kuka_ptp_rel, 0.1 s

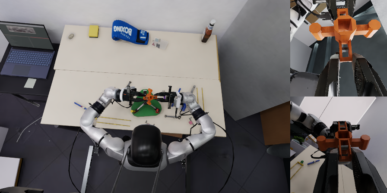R joints -79 -72 75 2 83 -50 56, 257 -35 318, -12 97 21, 80 -3 59, 15. L joints -73 70 -62 -1 100 42 57, 241 25 342, -16 -96 22, 79 1 61, 15. Camera -13 14 1079, 33 1 -94, 6 -100 1

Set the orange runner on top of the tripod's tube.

R: PTP_REL {A1 -0.02, A2 0.04, A3 0.01, A4 -0.08, A5 -0.01, A6 0.00, A7 0.25}
R: GRIP(0.0)
L: PTP_REL {A1 -0.10, A2 -0.18, A3 -0.04, A4 0.31, A5 -0.09, A6 -0.08, A7 0.15}
L: GRIP(25.8)
